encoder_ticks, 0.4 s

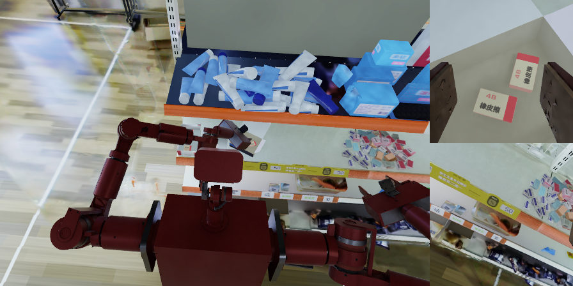R joints 146 26 -44 -117 129 105 17, 180 -479 337, 77 1 -64, 31 -88 36, 74. L joints -37 102 28 -78 -77 31 -55, 518 -116 76, 46 -54 -71, -78 -62 -3, 43. Camera -167 -1 1029, 55 2 -83, 7 -100 2
3707,2340,1553,715,3519,3239,2245,74,1624,3203,2362,1162,1169,2397,1418,43

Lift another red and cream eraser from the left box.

3707,2340,1553,715,3519,3239,2245,74,1609,3209,2354,1108,1345,2462,1197,42
